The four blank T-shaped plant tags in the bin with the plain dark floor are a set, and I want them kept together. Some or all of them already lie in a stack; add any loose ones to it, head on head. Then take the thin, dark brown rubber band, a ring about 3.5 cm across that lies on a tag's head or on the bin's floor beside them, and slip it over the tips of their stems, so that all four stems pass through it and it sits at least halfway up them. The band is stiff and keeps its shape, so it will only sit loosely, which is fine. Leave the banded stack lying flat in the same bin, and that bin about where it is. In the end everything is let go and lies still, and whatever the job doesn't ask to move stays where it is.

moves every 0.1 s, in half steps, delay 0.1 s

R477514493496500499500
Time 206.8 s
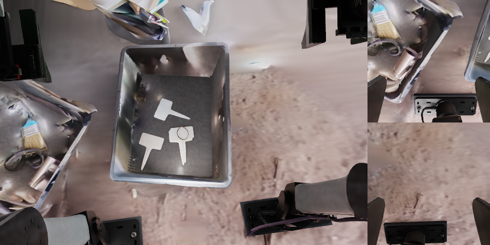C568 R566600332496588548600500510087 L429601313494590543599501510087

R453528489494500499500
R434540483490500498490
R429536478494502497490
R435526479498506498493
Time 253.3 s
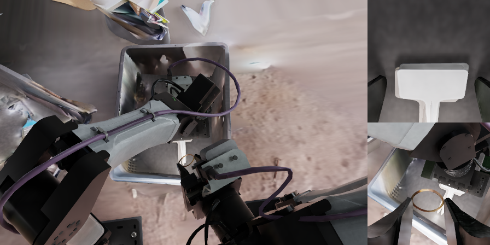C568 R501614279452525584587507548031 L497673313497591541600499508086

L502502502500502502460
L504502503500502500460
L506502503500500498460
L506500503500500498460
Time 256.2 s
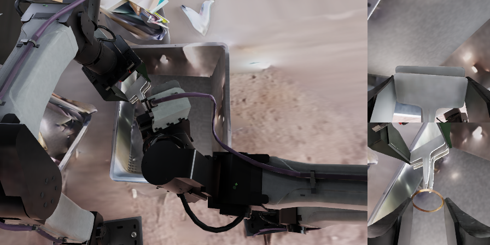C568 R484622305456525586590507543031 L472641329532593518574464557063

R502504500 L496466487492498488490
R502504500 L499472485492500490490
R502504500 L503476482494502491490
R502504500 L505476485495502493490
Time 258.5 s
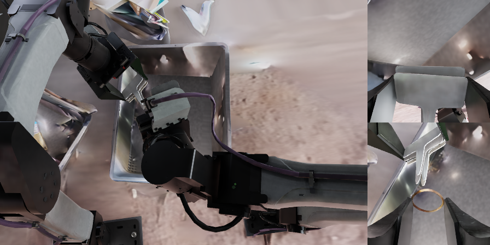C568 R484623305456525586590506543031 L471636328537592514571463560063

hold
R494496501
R487494502
R487492502
R485484505
R482476507500500508500
R480474506500500508500
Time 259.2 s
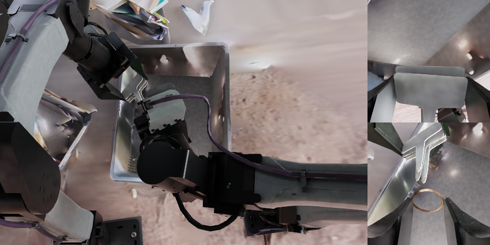C568 R483625306458527586590504543031 L471636328537592514571463560063

R480474508500500508500
R480474510502500509500
R484472509502500509500
R485472505502498509500
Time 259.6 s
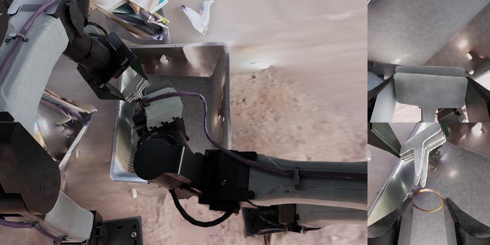C568 R482626307459527587591503542031 L471636328537592514571463560063

R485470501500498510500
R485472501500498508500
R486472499500498508500
R486472499500498508500
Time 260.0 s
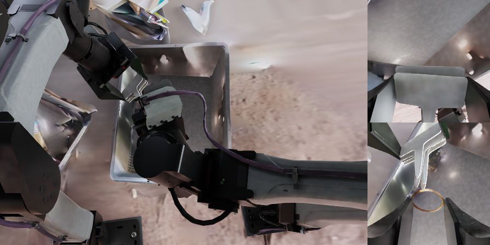C568 R482626307458527587591504542031 L471636328537592514571463560063

R490476500500498508500
R494486501
R498492500
R498494500
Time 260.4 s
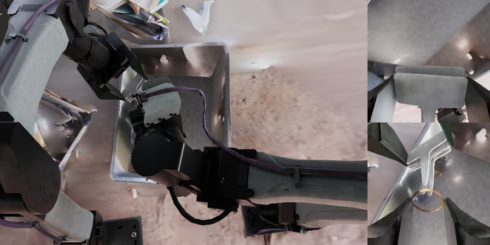C568 R481623307457526586590506543031 L471636328537592514571463560063

R500494500
R500494500
R500496500
R500496500
R500496500
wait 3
R498496502
R495496503
R492500509
R489506512500498500500
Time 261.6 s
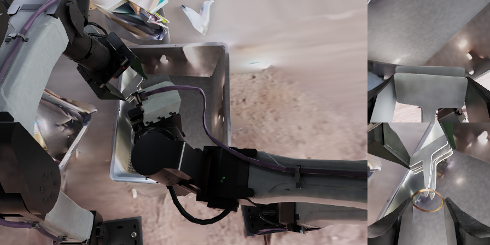C568 R480622308456525586590508543031 L471636328537592514571463560063

R487512516
R483518515
R478524520500496498500
R475526524
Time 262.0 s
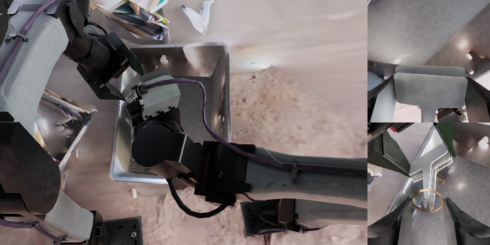C568 R478622311456524586590509543031 L471636328536592514571463560063

R471528533
R471532533
R475528526
R477522522
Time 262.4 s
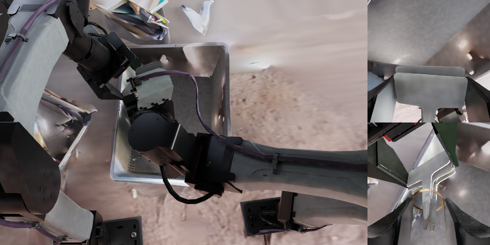C568 R476625316456524587590508543031 L471636328536592514571463560063

R480518519
R482520519
R485522515
R486520511
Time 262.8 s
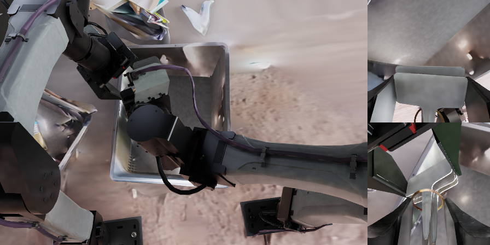C568 R474627319456524586590509543031 L471636328536592514571463560063

R490520510499500496500
R491522513
R493524515499502494500
R496524511499502494500
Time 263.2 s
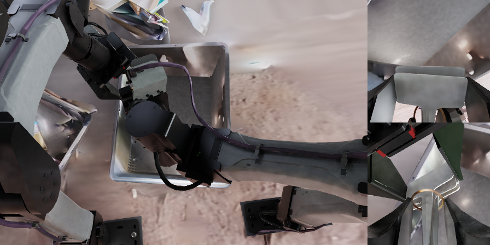C568 R473628321456524587590509543031 L471636328536592514571463560063

R495520507
R495516503
R496516501
R496516501
R496518501
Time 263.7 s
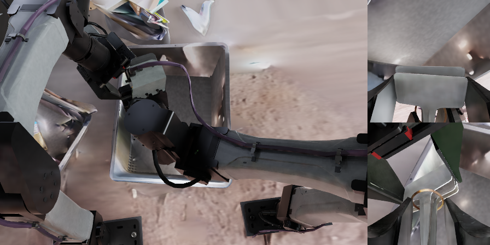C568 R473628322457524587590508543031 L471636328536592514571463560063

R498514502
R498508502
hold
hold
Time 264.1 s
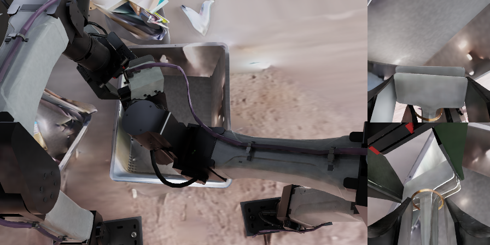C568 R473630322457525587590507543031 L471636328536592514571463559063

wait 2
R500502500500500500534
R500502500500500500534
R502500500498500500524
hold
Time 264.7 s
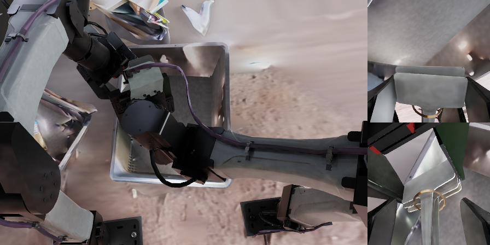C568 R473630322457525587590507543063 L471636328536592514571463559063

hold
hold
R503504496
R510494480
R520484461
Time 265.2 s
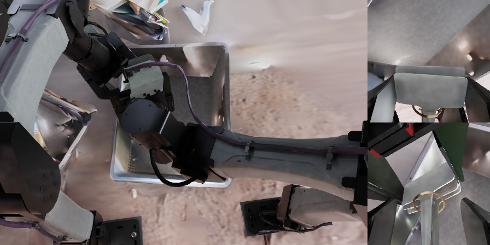C568 R473630322457525587590507542064 L471636328536592514571463559063

R536472442
R549458428
R550470442
R569486458499508494500
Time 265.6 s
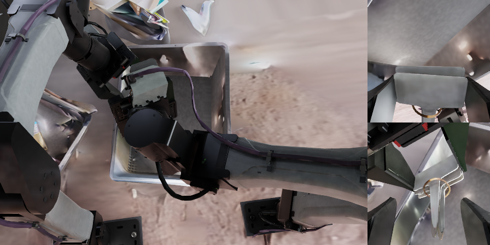C568 R474623315454523585589510545064 L471636328536592514571463559063

R587500470498508487500
R578508476498506487500
R585504492500506490500 L514512491497502504490
R589510505498506489500 L528524481497504507490
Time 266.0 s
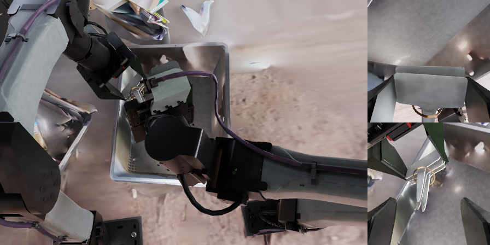C568 R483617310454523586589511544064 L471636328536592514571463559063

R596516511498504487500 L535534476494504511490
R599508515498502487500 L546550464491506517490
R595510512498498487500 L546560460491506523490
R591516512497496483500 L547566458491506527490
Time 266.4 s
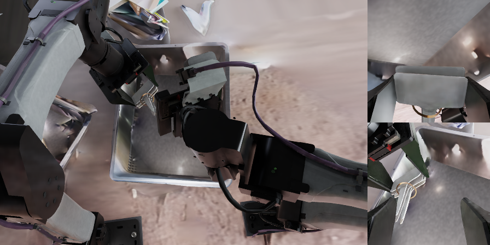C568 R498612314458521588591513540064 L479641324533594509576468556063

R588520511495492483500 L546566460493506527490
R584522508495490483500 L546566464494504529490
R582524508495490483500 L544572464492502529490
R552530496495488483500 L523558474493498525490
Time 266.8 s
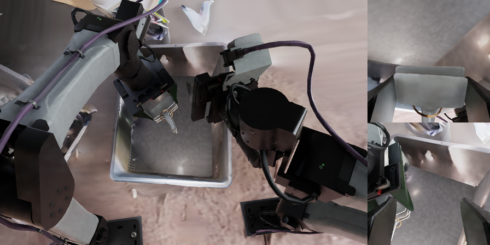C568 R513609319461520590592512537064 L490648318525597505583476550063

R546530495493486484500 L519568475491498525490
R553528500493486484500 L519584475488500528490
R568520507492490488500 L523596468486502532490
R561512502496488491500 L521598467486504530490
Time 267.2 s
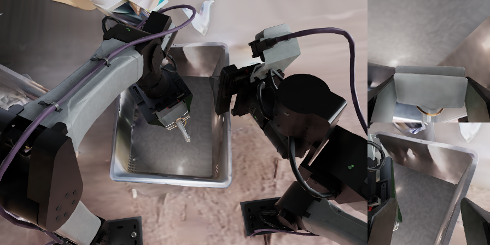C568 R522609321462522590592510537064 L496652315519598504585482549063

R538510493495482493500 L505588474491500527490
R522506490495480493500 L493578484493498523490
R511502488497480495500 L488568488494498519490
R497498485501482496500 L485564491493498517490
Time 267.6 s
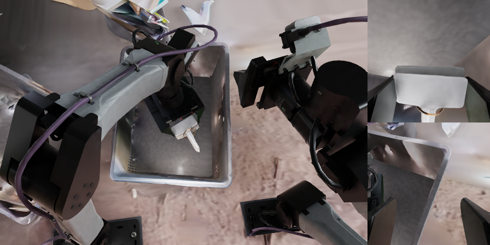C568 R533610324463526589593509536064 L500661312513599501588489547063

R489498484500484498500 L481560492493498515490
R489498484502488498500 L479558492493498515490
R492496486502492498500 L478554490493498515490
R496494489502494498500 L475552491502498519490
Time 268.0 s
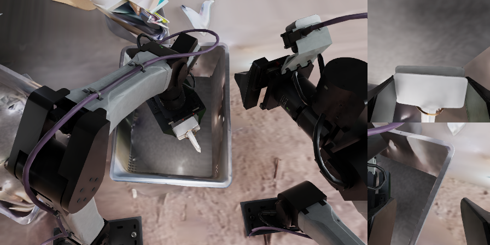C568 R532610323459527587591509540064 L501664313512599501588489547063

R498496489 L475554493510496524490
R498496491 L475548493521496530490
R497496495 L478536496532496533490
L479524502543496533490
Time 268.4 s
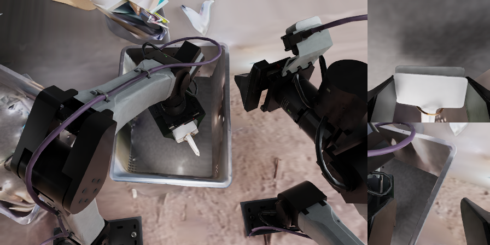C568 R532609322458526587590508542064 L500670312503600507589494546063

L477512512549494532490
L476506520549492530490
L475508522547490530490
L474510517536490523490
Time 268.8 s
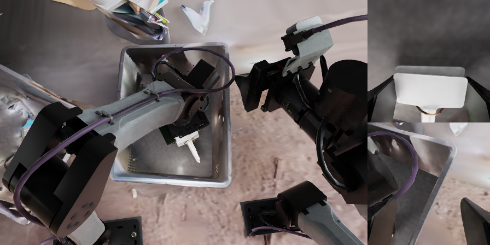C568 R532609322457526587590508542064 L500671312494597524589494544063

L475508515525492517490
L475504513516492513490
L476502510512494511490
L476504506508494510490
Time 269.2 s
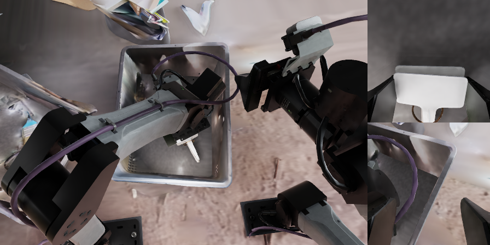C568 R532609322457526587590508542064 L499671313489594533589495546063

L477504504508496510490
L479504502506496509490
L486504499505498507490
L494502501
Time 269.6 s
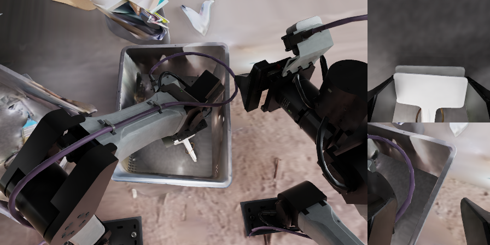C568 R532609322457526587590508542064 L497672313484592536588497547063

hold
hold
hold
hold
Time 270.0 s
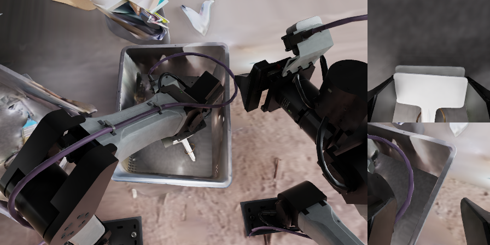C568 R532609322457526587590508542064 L496672314484592537588497547063

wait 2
L500494498489500494490
L500488500478500490490
L502480500465502481490
L504472503458504477490
L501476496450508476490
L500486482441510478490
